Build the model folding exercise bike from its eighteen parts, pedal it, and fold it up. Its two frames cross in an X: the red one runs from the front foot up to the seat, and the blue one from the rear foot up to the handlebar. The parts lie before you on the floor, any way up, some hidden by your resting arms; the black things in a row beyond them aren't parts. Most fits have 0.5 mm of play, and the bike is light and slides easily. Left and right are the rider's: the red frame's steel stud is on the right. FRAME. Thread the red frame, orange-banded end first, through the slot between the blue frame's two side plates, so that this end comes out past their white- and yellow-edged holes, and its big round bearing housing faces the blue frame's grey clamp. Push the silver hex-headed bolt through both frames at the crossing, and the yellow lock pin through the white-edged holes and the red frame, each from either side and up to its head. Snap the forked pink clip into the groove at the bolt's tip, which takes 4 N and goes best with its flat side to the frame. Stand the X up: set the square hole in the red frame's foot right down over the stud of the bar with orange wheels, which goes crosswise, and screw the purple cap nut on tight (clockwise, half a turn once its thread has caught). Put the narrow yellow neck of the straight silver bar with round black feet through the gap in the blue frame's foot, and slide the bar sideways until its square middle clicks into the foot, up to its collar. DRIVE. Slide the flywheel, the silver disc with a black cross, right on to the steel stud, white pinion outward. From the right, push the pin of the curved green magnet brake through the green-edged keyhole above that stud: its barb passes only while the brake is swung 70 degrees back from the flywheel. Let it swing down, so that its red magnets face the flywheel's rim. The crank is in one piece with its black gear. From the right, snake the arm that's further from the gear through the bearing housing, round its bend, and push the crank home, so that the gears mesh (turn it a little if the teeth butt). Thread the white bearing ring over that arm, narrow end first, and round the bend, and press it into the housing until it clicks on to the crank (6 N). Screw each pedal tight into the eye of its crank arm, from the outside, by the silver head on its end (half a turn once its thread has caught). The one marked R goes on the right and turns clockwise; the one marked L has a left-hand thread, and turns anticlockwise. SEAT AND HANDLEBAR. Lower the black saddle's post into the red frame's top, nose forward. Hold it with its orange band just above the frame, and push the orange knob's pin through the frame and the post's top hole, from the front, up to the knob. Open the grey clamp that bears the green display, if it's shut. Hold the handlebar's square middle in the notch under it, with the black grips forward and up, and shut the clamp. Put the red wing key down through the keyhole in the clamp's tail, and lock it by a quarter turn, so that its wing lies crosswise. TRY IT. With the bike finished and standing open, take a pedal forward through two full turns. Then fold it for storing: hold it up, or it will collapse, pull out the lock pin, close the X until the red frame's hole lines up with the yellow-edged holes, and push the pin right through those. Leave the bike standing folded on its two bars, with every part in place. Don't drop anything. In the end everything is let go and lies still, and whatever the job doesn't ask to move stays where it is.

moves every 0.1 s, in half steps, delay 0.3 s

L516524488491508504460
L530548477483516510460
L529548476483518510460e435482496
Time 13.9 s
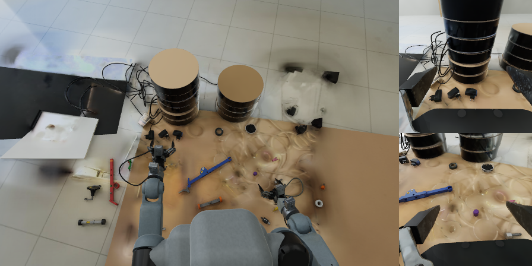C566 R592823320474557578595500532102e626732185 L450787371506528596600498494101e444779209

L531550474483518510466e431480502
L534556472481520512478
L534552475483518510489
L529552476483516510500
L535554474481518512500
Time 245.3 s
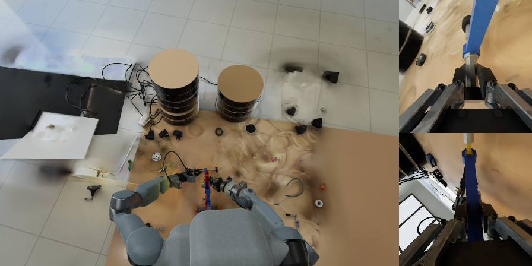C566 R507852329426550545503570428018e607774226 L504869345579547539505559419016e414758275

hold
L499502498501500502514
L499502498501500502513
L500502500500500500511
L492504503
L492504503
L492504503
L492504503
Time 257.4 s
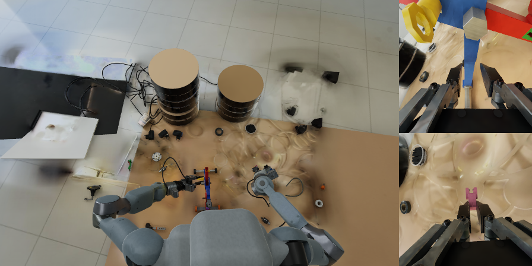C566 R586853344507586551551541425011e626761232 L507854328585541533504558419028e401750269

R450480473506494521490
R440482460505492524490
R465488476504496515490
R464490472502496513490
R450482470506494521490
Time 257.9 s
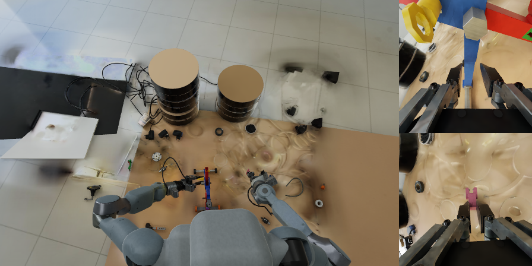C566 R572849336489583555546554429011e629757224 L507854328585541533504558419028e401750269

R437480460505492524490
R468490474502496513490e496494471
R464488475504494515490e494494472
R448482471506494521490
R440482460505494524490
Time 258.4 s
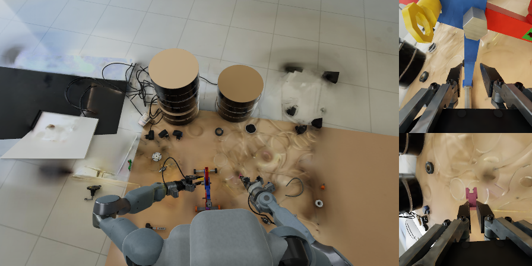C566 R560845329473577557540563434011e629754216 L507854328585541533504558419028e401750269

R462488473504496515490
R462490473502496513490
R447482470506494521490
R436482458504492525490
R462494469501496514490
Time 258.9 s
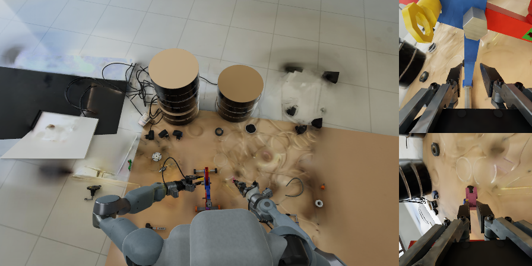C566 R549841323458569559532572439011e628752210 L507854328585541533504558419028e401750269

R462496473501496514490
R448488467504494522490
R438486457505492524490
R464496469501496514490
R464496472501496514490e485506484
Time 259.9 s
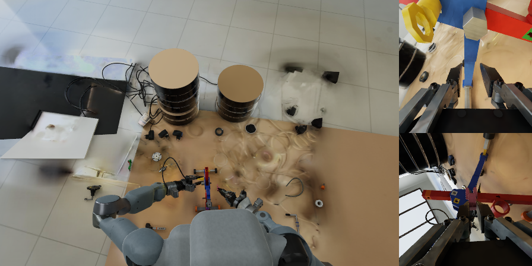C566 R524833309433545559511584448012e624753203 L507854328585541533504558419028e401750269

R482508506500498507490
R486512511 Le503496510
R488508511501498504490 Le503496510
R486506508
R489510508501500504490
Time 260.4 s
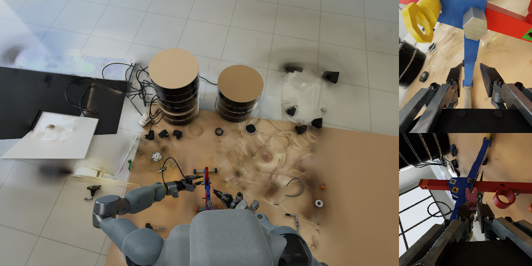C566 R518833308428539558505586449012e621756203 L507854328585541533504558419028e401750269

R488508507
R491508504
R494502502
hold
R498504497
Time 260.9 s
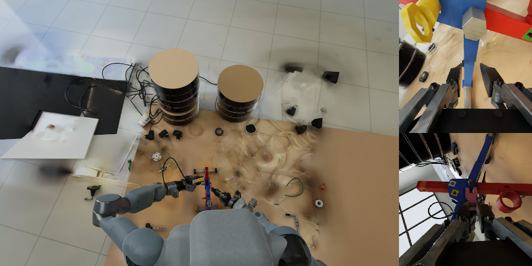C566 R516834310427536558503586450012e618759205 L507854328585541533504558419028e401749270

R498502497
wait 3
L509504506502500499500
L517506510
L519508506503502500500
L515508504
L511508504503500500500
L507504502
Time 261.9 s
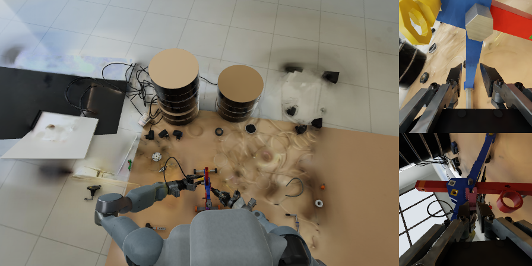C566 R515834310426536558503586450012e618759205 L509854330585540533504559419028e403750271

L508506501
L510506503
L511504502
L506504501
L502504499
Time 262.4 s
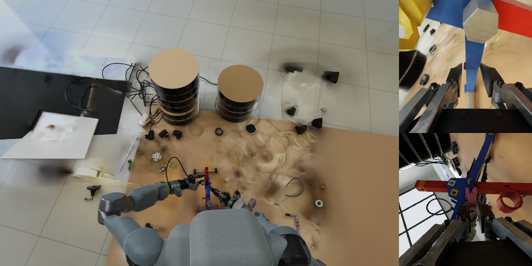C566 R515834310426536557503586450012e618759205 L511856331585540534503560420028e405752272

hold
L500502497500500500471
L502500499500500500471
L502500499500500500482
L502500499500500500483
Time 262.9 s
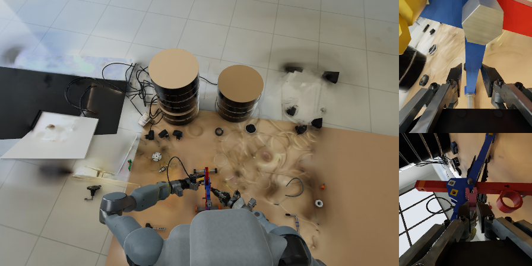C566 R515834310426536557503586450012e618759205 L512856331585540534503560420023e406753272

L502500499500500500483
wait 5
R500502503501498502490
R501504504
R502506506503500500490
R500504503
R498504504
R499504506503502500490
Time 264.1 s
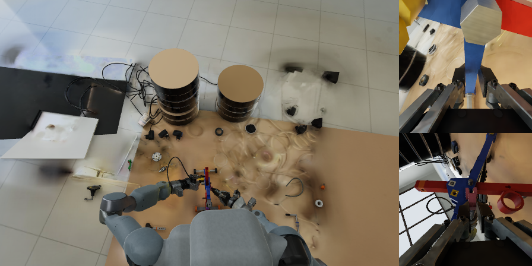C566 R515835311426535557503587451012e618760206 L513856331585540534503560420018e406753272

R501504504
R500506503
R500504503
R501504504
R501504504
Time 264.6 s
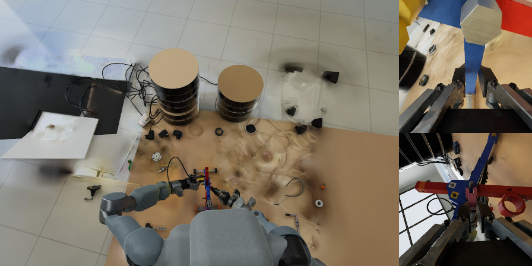C566 R515835312426534558503588452012e617761206 L513856331585540534503560420018e406753272

R501504504
R500504503
R500504503
R500504503
R501504504
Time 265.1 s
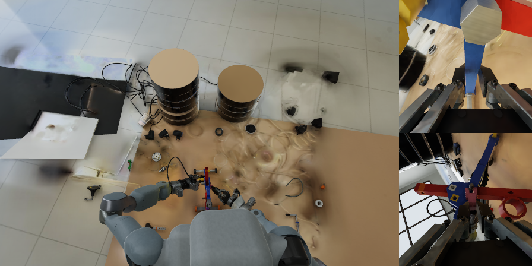C566 R515836313426534559503588452012e617761207 L513856331585540534503560420018e406753272

R500504503
hold
hold
hold
hold
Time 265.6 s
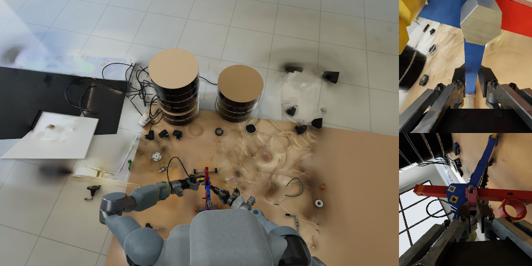C566 R515836314426534558502588452012e616762207 L513856331585540534503560420018e406753272

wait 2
R502502506 L501500494499502498490
R504504509502502499490 L504500489
R507504512500504497490 L506502485497504500490
R507504512502504499490 L508504484
R507502512 L506502485
R507502510 L506502485
R507500510 L506502485
R507500510 L506502485
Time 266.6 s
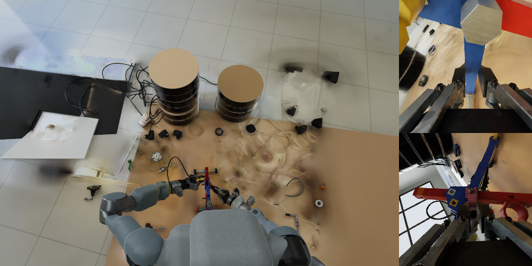C566 R515837315427534559502588452012e615763207 L513856331585540533503560420018e406753272

R507502510 L506502485
R507502510 L508502484
R507500510 L508502484
R507500510 L508502484
R507502510 L508502484
R509502508 L508502484
R509500508 L508502484
R506500508 L508502484
R506502508 L508502484
R509502508 L508502484
R509500508 L508502484
R505500506 L504502489
R502500503 L501500494500502500490
R501500502 L500500500
R502500499499500498490 L500500503500500500490
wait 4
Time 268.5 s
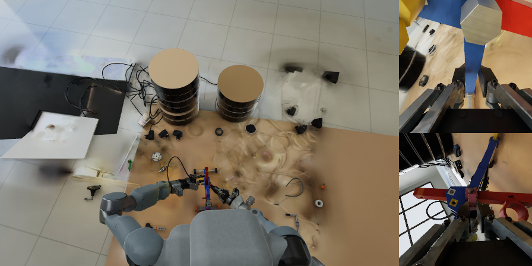C566 R514837315427534560502588452012e615763207 L512856331586540533503560420018e406753272

hold
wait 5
R499500498501500502490
R497500500501500502514
R499502498500498500513
R499502498500498500511
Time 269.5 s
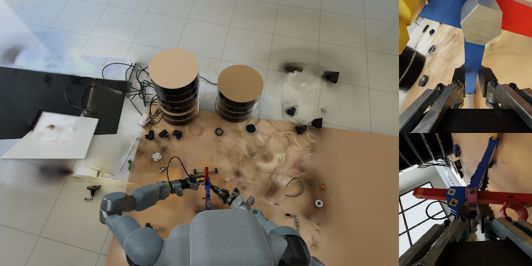C566 R515837315427534560502588452012e615763207 L513856331586540533503560420018e406753272

hold
hold
hold
hold
hold
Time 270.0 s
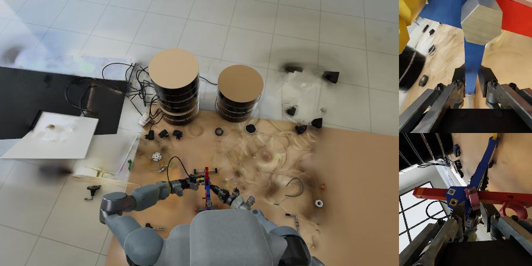C566 R515837315427534559502588453024e615763207 L513856331586540533503560420018e406753272

L498502501
L498502501500500500514
L498500501500500500513
L498500501500500500510
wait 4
L471490492
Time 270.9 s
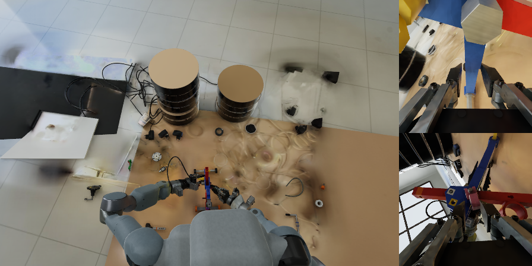C566 R515837315427534559502588453024e615763208 L513856331586540533503560420029e406752272

L447478482
L432474479500500503500
L459480486
L462492506498502514540
L447502522496502525540
L448496531498500521540
L453498530498500524524
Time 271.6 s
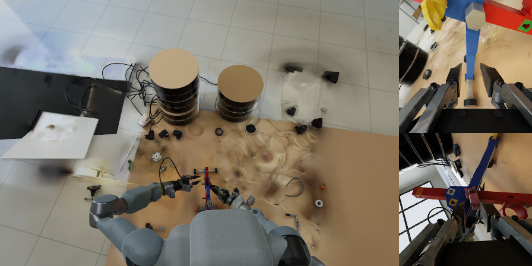C566 R515837315427534559502588453024e615763208 L501853328584543532501559419034e398746269

L447506530496502531512
L456498531497500522500
L455498534497500522500
L444508532494500529500
L455500534498500524500
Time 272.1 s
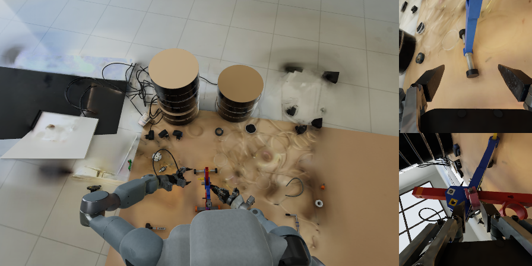C566 R515837315427534559502588453024e615763208 L488854335572562530487555417082e393737271

L457500532498500524500
L443508530494500529500
L456502531497500522500
L455500534498502524500
L444508532496502531500
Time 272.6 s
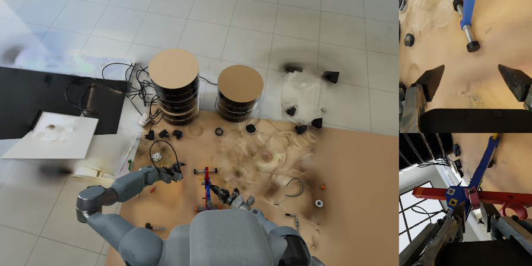C566 R515837315427534559502588453024e615763208 L475857342556579526475546415082e392732274

L455502534498500524500
L455502534497500522500
L441508534493500530500
L452504533496500525500
L455502536498502524500
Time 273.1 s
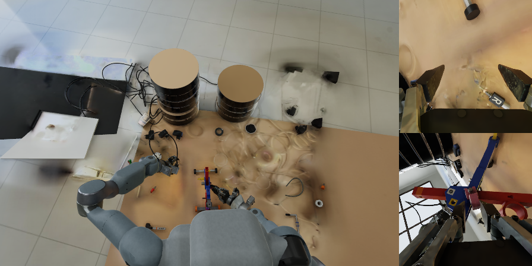C566 R515837315427534559502588453024e615763208 L463858350537590523465536414082e394728280

L440510533496500531500
L451504534498500524500
L452502533498500524500
L436508535496500531500
L454504532496500525500
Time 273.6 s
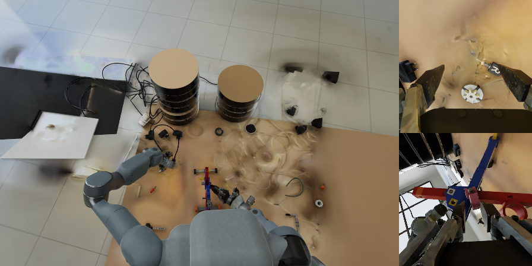C566 R515837315427534559502588453024e615763208 L450860357514597518457523413082e400727288

L450502533496500525500
L443506530496500528500
L450504533498500524500
L462514523499500516500
L469522516500500510500
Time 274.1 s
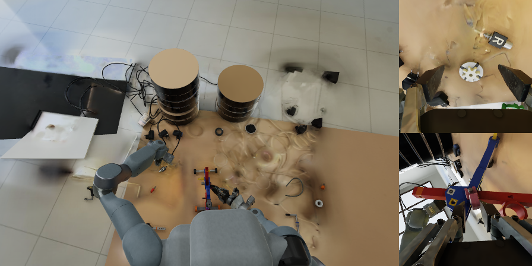C566 R515837315427534559502588453024e615763208 L438862364491599514453508412082e408727296

L478526507498500507500
L484522505
L486516505499498506500
L485514504
L490514503
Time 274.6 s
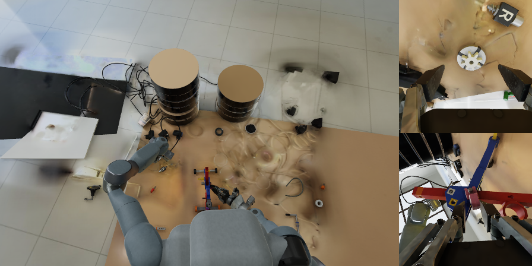C566 R515837315427534559502588453024e615763208 L431866369481597513452502413082e415730300

L488512504500500503500
L490512503
L494510502500502503500
L494506499
hold
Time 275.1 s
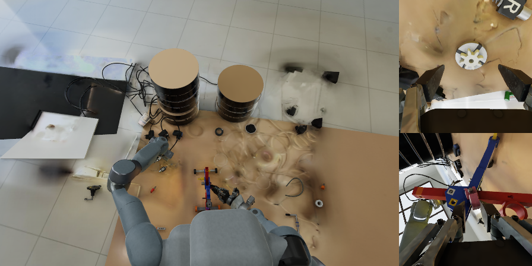C566 R515837315427534559502588453024e615763208 L428869370478597512452501412082e418733301

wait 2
L496518501500502500493
L492532503500504500493
L490534500500502500495
L488524501
L491520502
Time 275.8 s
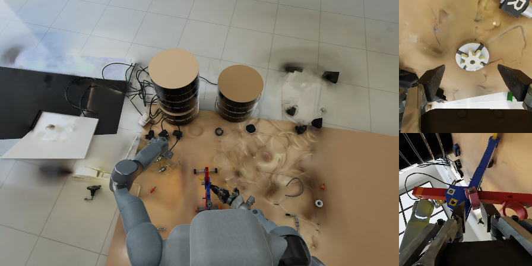C566 R515837315427534559502588453024e615763208 L428872371478597513451500413079e420734301

L495516504
L496516501
L495512504
L497512502
L497514502
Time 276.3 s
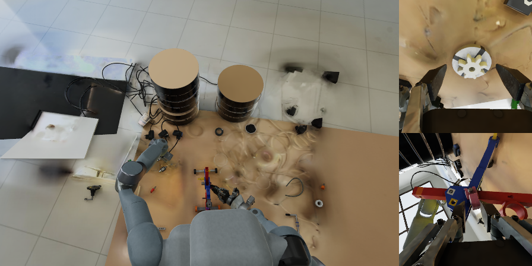C566 R515837315427534559502588453024e615763208 L426878371478597513450500413076e424739301

L497512500
L497506500
hold
hold
L501502502499502498460
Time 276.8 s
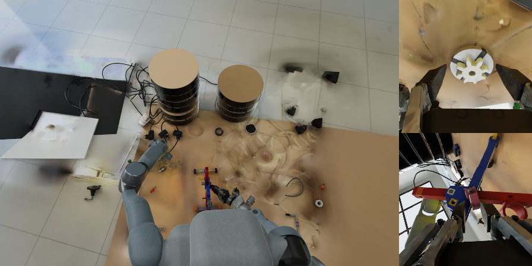C566 R515837315427534559502588453024e615763208 L425881371478597513450500413076e427742301

L501502502499502498460
L498500501500500500460
L500500500501498502460
L500500500500500500460
L502500499500500500460
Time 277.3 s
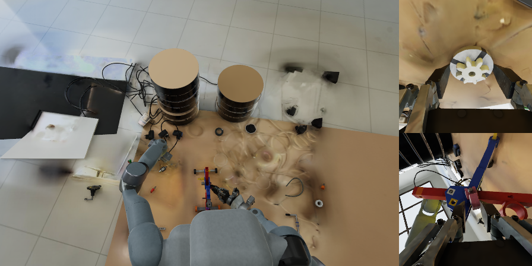C566 R515837315427534559502588453024e615763208 L425881372478597513449500414063e428742301

hold
hold
hold
hold
R520488483 L500470500
